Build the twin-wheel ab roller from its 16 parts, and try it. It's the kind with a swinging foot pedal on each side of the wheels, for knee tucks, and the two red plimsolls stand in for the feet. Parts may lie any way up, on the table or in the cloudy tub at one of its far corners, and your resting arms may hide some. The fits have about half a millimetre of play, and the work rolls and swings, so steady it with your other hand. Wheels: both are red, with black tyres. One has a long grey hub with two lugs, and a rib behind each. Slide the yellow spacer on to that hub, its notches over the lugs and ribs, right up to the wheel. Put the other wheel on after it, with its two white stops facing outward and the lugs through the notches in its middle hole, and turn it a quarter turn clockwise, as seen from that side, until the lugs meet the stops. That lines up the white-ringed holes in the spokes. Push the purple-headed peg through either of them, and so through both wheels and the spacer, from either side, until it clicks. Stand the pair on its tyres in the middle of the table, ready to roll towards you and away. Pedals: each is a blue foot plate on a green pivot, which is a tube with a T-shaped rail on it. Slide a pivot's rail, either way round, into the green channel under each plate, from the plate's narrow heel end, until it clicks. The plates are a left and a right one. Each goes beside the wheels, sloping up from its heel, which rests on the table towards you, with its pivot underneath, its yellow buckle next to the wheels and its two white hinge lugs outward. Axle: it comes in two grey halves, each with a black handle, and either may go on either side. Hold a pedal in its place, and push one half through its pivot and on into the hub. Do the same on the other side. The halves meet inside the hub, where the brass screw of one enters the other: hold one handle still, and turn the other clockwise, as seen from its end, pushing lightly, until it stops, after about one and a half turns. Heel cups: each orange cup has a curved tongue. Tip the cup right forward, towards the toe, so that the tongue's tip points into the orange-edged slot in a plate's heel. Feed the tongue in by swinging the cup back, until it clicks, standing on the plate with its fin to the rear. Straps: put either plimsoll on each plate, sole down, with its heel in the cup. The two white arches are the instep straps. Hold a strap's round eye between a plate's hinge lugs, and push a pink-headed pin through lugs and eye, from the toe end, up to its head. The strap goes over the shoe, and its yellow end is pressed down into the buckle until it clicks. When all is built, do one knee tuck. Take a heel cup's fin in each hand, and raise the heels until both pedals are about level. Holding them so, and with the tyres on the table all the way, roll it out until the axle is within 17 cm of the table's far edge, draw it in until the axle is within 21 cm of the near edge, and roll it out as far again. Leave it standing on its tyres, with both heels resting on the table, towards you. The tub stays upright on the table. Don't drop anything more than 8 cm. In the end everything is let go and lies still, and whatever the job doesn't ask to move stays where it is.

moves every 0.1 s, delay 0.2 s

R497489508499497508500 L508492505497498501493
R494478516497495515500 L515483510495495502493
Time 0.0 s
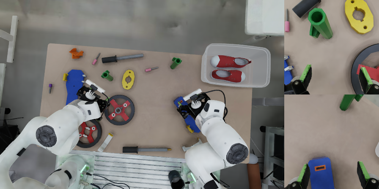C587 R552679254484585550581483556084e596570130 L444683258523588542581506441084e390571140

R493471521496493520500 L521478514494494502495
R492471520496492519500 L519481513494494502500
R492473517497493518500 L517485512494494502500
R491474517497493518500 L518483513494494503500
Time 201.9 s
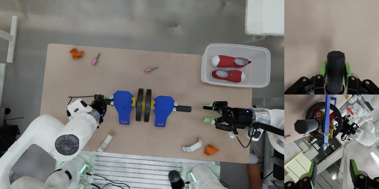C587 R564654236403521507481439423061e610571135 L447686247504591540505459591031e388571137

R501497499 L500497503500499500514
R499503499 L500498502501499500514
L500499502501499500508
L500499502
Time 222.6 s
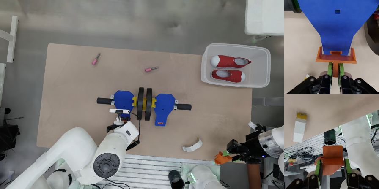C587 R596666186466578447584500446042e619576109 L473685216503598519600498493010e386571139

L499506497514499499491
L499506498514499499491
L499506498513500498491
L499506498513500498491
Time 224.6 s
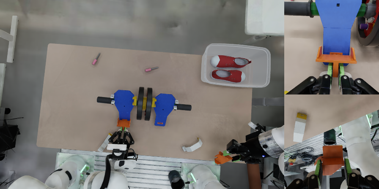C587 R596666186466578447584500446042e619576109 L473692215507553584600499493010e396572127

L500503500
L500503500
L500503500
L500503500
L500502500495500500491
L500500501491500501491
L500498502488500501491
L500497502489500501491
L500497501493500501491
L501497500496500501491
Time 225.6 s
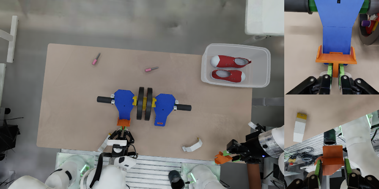C587 R596666186466578447584500446042e619576109 L473693216506565576600498493010e395572126

L501499500500500500491
L501500501
L501501501503500499491
L501501501504500500491
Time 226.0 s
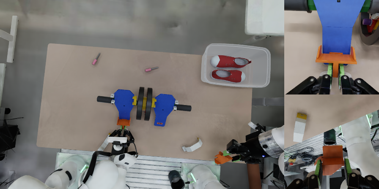C587 R596666186466578447584500446042e619576109 L472692216506567574600499493010e394572127

L502502500505500500491
L502502500505499499491
L502502501508500499491
L501503501510500499491
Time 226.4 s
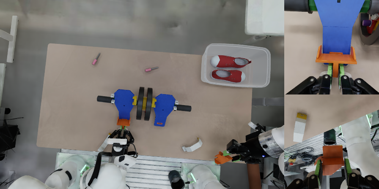C587 R596666186466578447584500446042e619576109 L472693216506562578600499494010e395572127

L501502500507500499491
hold
hold
hold
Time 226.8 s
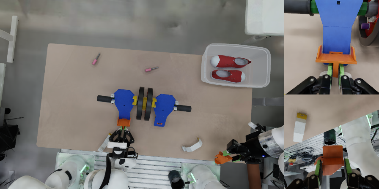C587 R596666186466578447584500446042e619576109 L473693216506554584600499493010e397572129

hold
L500500500495500500491
L500500501491501501491
L500500502489501501491
L499500501491501501491
L499500500495501501491
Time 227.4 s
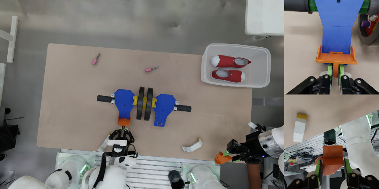C587 R596666186466578447584500446042e619576109 L473693216507563578600499492010e396572128

L499501500
hold
L499502500
L499502500
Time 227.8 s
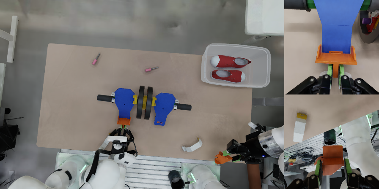C587 R596666186466578447584500446042e619576109 L473693217507566575600499491010e395572128

L499502499
L500502499
L500502499
hold
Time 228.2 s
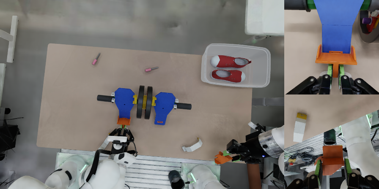C587 R596666186466578447584500446042e619576109 L472693217507566575600499491010e395572128

hold
hold
L500501500500500500514
L500501500500500500510
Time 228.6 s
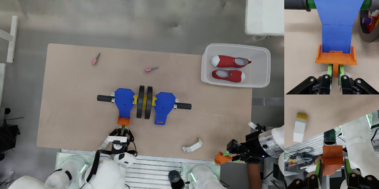C587 R596666186466578447584500446042e619576109 L473693217507566575600499492010e395572128

L500501500500500500510
hold
L501498501
hold
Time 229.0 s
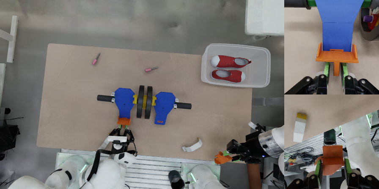C587 R596666186466578447584500446042e619576109 L472694217507566575600499492019e395572128

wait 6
L499494494
L499489488
L498480486
L497476488
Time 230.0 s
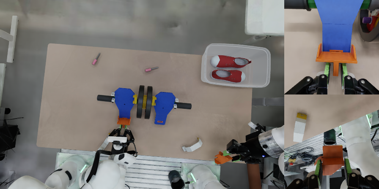C587 R596666186466578447584500446042e619576109 L473692215507566575600499491019e392573125

L498466494
L499459495
L499474497
L499494498
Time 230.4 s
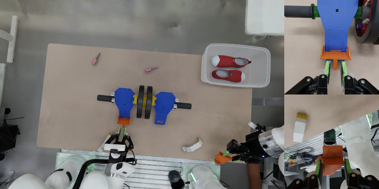C587 R596666186466578447584500446042e619576109 L472678212507565576600499492019e383575116

L499507500
L501502501
hold
hold
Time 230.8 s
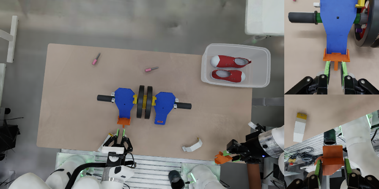C587 R596666186466578447584500446042e618575110 L472676211507566575600499492019e379576115

hold
R490496507495506499490 L508494501499499499500
R480492513489512497490 L514488502498498497500
R475490517486513496490 L517485502497498497500
R476489517487512496490 L515487502497498498500
R477488515488512497490 L515487502497498498500
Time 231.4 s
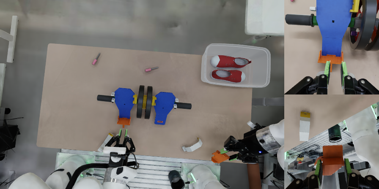C587 R590664190462573443576489435042e615573117 L477672212508567574600495493019e380576116

R478488514487513497490 L516487502497498498500
R476490515487513496490 L516487502497498498500
R476490516487512496490 L516487502497498498500
R476488515487512496490 L516486501497498498500
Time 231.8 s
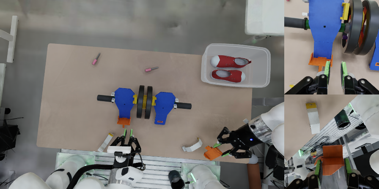C587 R580660196454564439560472425042e609571129 L483666213509569572600491497019e381574119

R477489516487513497490 L515487502497498498500
R476490516487513497490 L515487502497498497500
R477490515487513497490 L516487502497498497500
R476490515488513496490 L516486501497498498500
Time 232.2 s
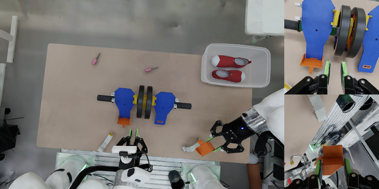C587 R569655202445555437543454422042e604570137 L490660214510571570599486500019e384573122

R476490516488513496490 L516486501497498498500
R476489516487512497490 L516487501497498498500
R477490516487512497490 L516488502497498498500
R476491516487513496490 L516487502497498498500
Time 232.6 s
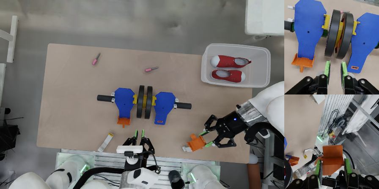C587 R559651208436547439524437426042e601571142 L496653216511573568598482503019e386573126

R476490515488513496490 L516486502497498498500
R476490516488513497490 L516486501497498497500
R476491516488513497490 L517487501497498497500
R476492516488513496490 L516487501497498498500
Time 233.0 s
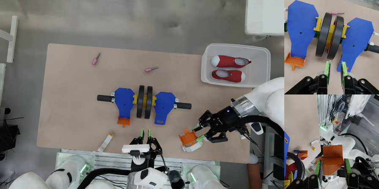C587 R549647214427540445506423436042e599571145 L503647217513574566597477507019e390572129

R475491516487513496490 L516487501497498498500
R475491515487513497490 L517486501497498498500
R476491515488513497490 L516487501497498498500
R478492514489512496490 L515488501497498498500
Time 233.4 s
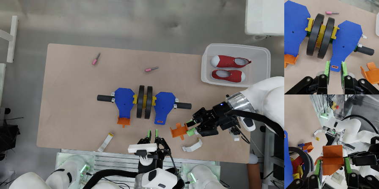C587 R539643221419535453490412453042e599571145 L510641218514576563596473511019e393571133

R481492511491510497490 L513490500498498498500
R485495509493508498490 L510492500
R492498505496504499490 L506497499
R493498504497503499490 L505498500499499499500
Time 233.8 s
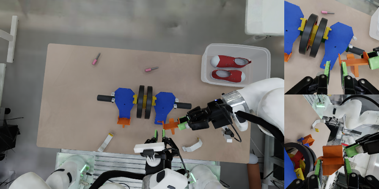C587 R531640226414533461479408468042e599571144 L515636219515577562595471514019e396571136

R492497505496504499490 L505497500
R491497506496505499490 L506496500498500499500
R493498504497504499490 L505497499
R494498504497503499490 L504497499
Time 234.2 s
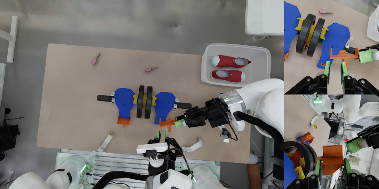C587 R528639228413533464476406475042e599571143 L517635219515577561594470515019e397571137

R494498503497503499490 L504497500499499500500
R493498504497503499490 L505498499
R495499503 L504499499
R498499501 L502500498
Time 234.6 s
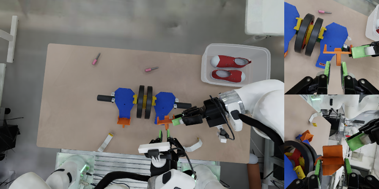C587 R526638229412533466473406480042e599571142 L518633220515578561594469516019e398571138

hold
hold
hold
hold
hold
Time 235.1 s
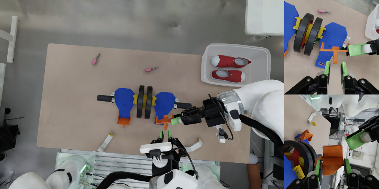C587 R526638229412532466473406480042e599571142 L519633219515578561594469516019e399571138

hold
L501507504500499499500
L502512508
L502512508
L502508507500499499500
L501504505
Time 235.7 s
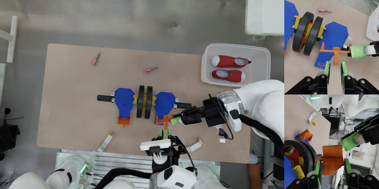C587 R526638229412532467473406480042e599571142 L520637221515578560594469517019e400572140

L501506506
L502504504
L501504504
L501504504
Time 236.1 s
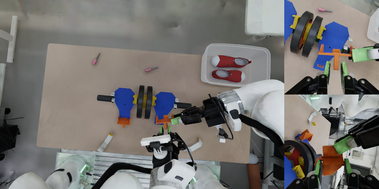C587 R526638229412532467473406480042e598571142 L520639223515579560593469518019e401572141

L502506506
L501505505
L501502502501500500481
L500499500501500500481
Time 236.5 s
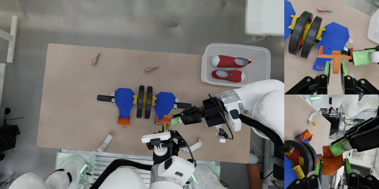C587 R526638229412532466473406480042e598571142 L520641225515579560593469518019e402572142

L500500500500500500484
L500500501500500500491
L500500501500500500491
L500500501500501500491
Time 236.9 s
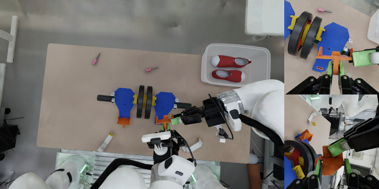C587 R526638229411532467473406480042e598571142 L520641225515578561593469518010e402572142

hold
hold
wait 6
R499500499500501500514
R499500500500501500512
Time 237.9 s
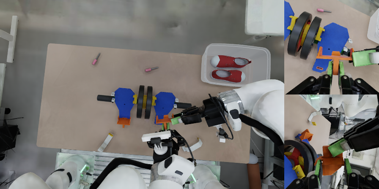C587 R526638230411532467473406480042e598571142 L520641225515578560593469517010e402572142

R499500500500500500512
R500500502500500500506
R501501502
hold
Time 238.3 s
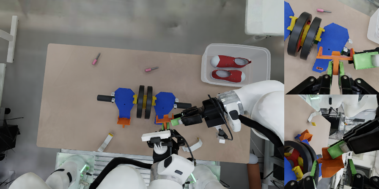C587 R525638229412532467473406480054e599571142 L520641225515578560593468517010e402572142

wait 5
R508497503
R514494505
R512495504
R508497503500500499506
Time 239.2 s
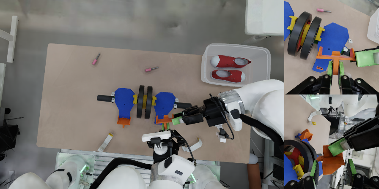C587 R528637231411532467473406480054e599571143 L520641225515578560593469517010e402572142

R507499503500500499506
R510497504
R509497502
R506498502
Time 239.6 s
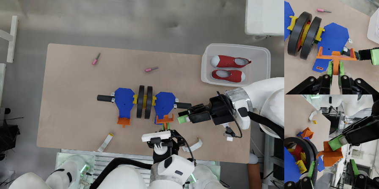C587 R532635232411532467473406480060e599571143 L520641225515578560593469517010e402572142

R506498502
R507498502
R507498502
R504499501
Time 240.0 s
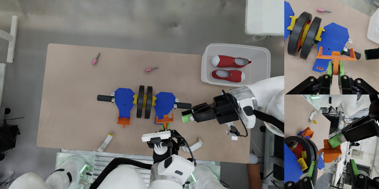C587 R535634233411532467473406480060e599571144 L520641225515578560593469517010e402572142

hold
hold
hold
hold
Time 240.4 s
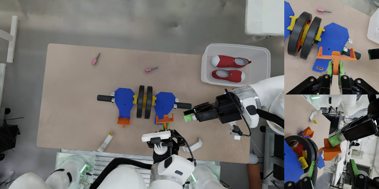C587 R536634233411532467473406480060e598571146 L520641225515578560593469517010e402572143

hold
R511506508504496498506 L500505498498501501491
R523511516508493495506 L500511497496502502491
R527512519508493494505 L501514497494503503491
R525511517508493495500 L501514498494503503491
R526511516508492495500 L501513497494503502491
R526512517507493495500 L501512496495503502491
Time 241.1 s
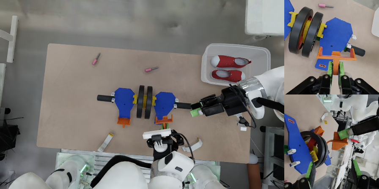C587 R545639240418543463469411466066e595573153 L520646224514582555595473516010e403572144

R525512518508493495500 L502513497495504502491
R526511517509492495500 L502514497494504503491
R526510517508493495500 L502514498494503502491
R526512518508493495500 L502512497495503502491
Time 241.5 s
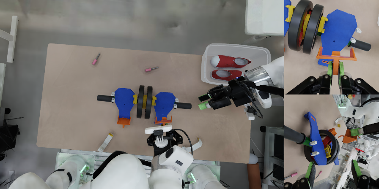C587 R556644248426554461467419452067e593576162 L520651222514587548597478513010e404572145

R526512518509492495500 L501513496495503503491
R525510516508493495500 L501513496494503503491
R526511517507493495500 L502513498494503502491
R527512518508492495500 L502512498494503502491
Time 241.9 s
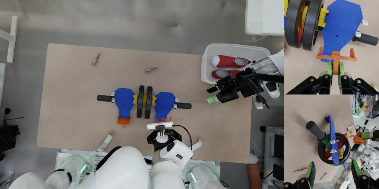C587 R567650256434564460467428439067e591580170 L520656221512591541598482511010e406573148

R525511518508493495500 L501512497495503502491
R525511517508493495500 L502512497495504502491
R527511518509493494500 L501513497494504503491
R526511518508493495500 L501513497494503503491
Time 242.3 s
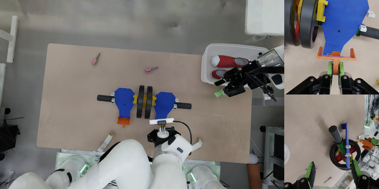C587 R577655263444573462469439427067e591584176 L520661220511593534599486507010e408574150

R524512517508493495500 L502513497495503502491
R526512518509493495500 L502512497495503502491
R525511518509493495500 L501513497495503502491
R526512518508493495500 L501513498494503503491
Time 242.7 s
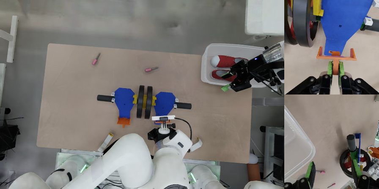C587 R588660271454582467473451417067e591588181 L520666218509596526599490504010e411574153

R527513519509493494500 L501513497494503503491
R525511518508493495500 L502511497495503502491
R525511517508493495500 L502512498495503502491
R526511518508493495500 L501513497494503502491
